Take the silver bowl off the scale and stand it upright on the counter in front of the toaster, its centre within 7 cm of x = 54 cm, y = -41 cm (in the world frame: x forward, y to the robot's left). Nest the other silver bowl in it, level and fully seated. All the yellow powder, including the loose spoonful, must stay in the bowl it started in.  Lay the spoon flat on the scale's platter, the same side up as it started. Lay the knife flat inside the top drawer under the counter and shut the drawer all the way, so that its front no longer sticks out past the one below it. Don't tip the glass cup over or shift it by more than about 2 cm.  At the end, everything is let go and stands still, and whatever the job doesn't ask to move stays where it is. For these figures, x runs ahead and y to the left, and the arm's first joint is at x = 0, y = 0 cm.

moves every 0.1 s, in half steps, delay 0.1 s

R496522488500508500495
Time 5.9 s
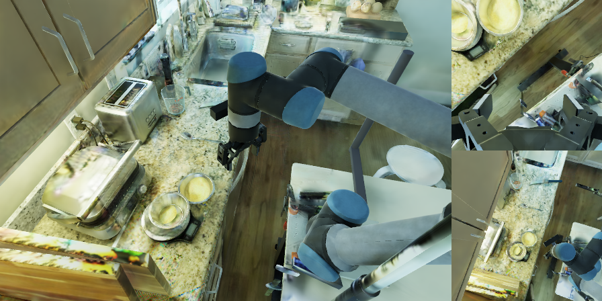C549 R511645362502600499581499559085

R493546477500518500495
R487592453500534500484
R481630432500548500484
R476662416502560501477
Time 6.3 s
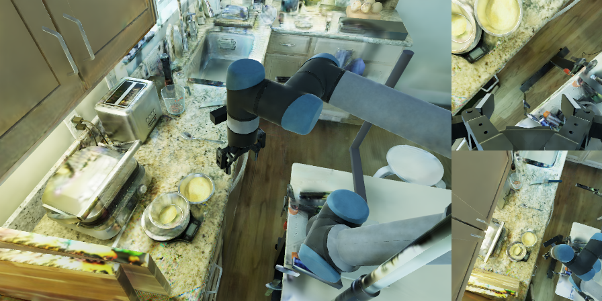C549 R510650360501600499585499553081

R472684404502568501478
R473698395501572503477
R473706393501572503479
R478710391500568506479
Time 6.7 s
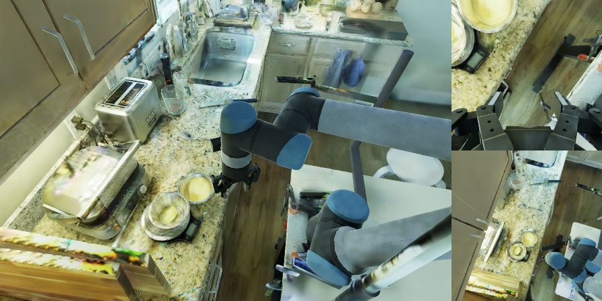C549 R506670349500600500596500529059

R482712392499564510481
R488714392499558515483
R494714394500552519484
R501708399500544523487
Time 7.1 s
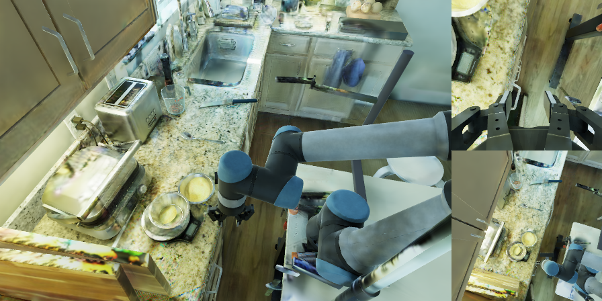C549 R503695337496600501600504502040

R506700403502538526489
R510676415502530526491
R513654426502524524493
R513620443502518520500
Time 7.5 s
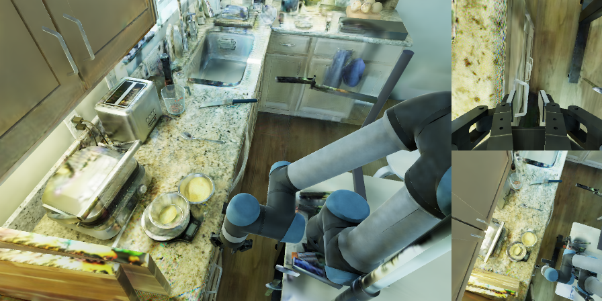C549 R502719326486599503598514485028

R513592456501512515500
R512560470501508509500
R510536482501504504500
R510520491
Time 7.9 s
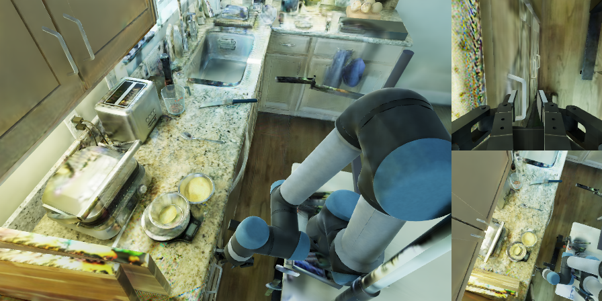C549 R502731320479598504595522480025

R508512494
R507508498
R507506498
R506504500
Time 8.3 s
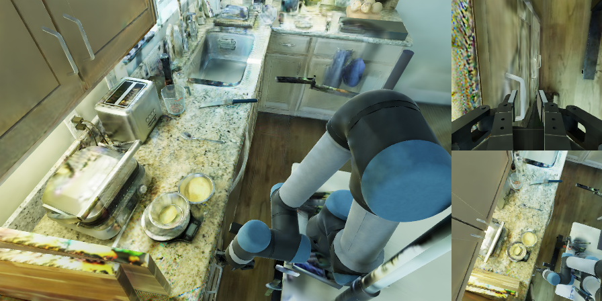C549 R503732319478597505595523479025

R504502499
hold
hold
hold
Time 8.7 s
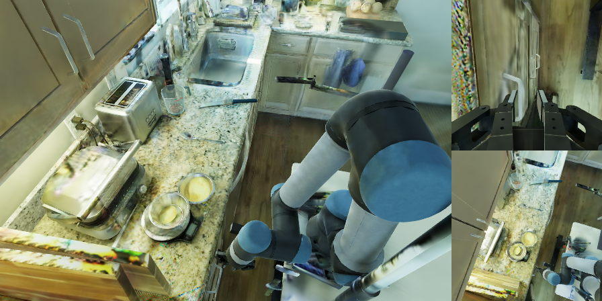C549 R504733319479598505595522479025

hold
R491516490502500511500
R483534481505500523500
R474552472507500534500
R469564466508500543500
R464572469508500543500
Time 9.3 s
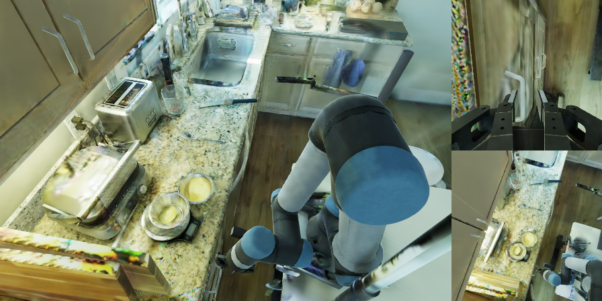C549 R502736317471596506593529480025

R460578474509500541500
R463572483508500532500
R467566491504500525500
R476546496503500516489
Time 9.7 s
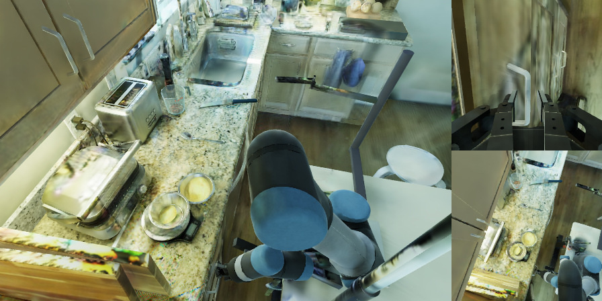C549 R497745314456589510587545481025

R484530499501500509489
R489516501501500504489
R494508500
R496504501
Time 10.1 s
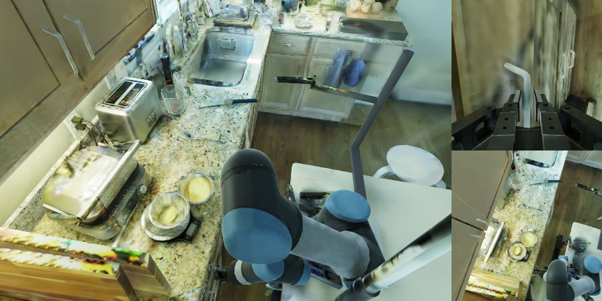C549 R495749314452587511585549481015

R496502501
hold
hold
hold
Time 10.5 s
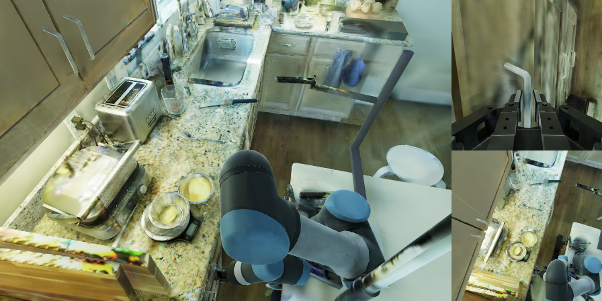C549 R495750314451587511585550481014

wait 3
R509500499499500497500
R516502497499500496500
R530502493498500489500
R539500490496500482500
R562500485493500472500
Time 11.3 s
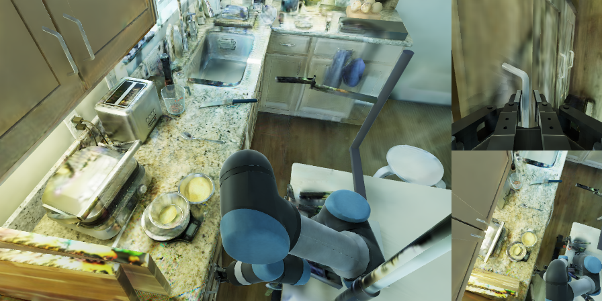C549 R496750314453588510586548481014

R583500480491500463500
R601500478491500463500
R613500473493500466500
R613500473495500473500
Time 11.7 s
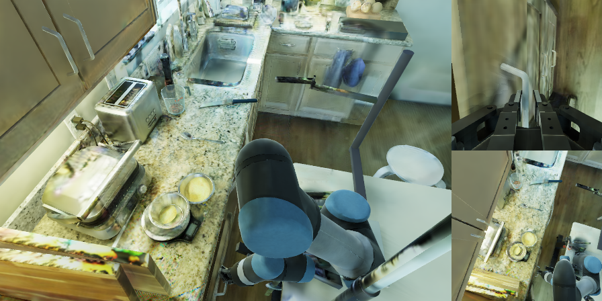C549 R504750312464593508591537480014

R606500475495500479500
R590500478496500486500
R574500481497500490500
R556500485
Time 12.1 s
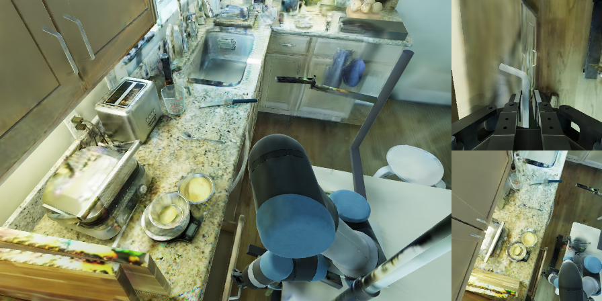C549 R516750309473596506594528479014

R542500489
R532500492
R525500494
R518500496
